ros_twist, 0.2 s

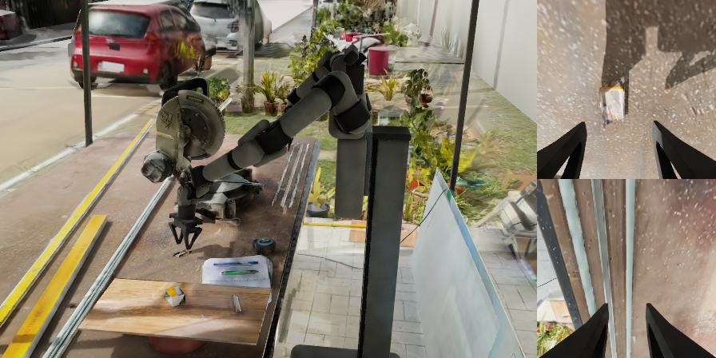R 271 -585 129, 0 -14 -99, 100 -1 1, 29. L 510 232 42, 10 14 -99, -78 62 1, 52. Camera 12 1789 853, 13 -93 -34, -99 -14 0

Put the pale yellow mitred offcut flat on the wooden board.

right_twist: {linear: {x: 0.000, y: 0.000, z: 0.000}, angular: {x: 0.00, y: 0.00, z: 0.00}}
right_gripper: {position: 0.030}
left_twist: {linear: {x: -0.009, y: 0.005, z: -0.022}, angular: {x: 0.00, y: 0.00, z: 0.00}}
left_gripper: {position: 0.053}
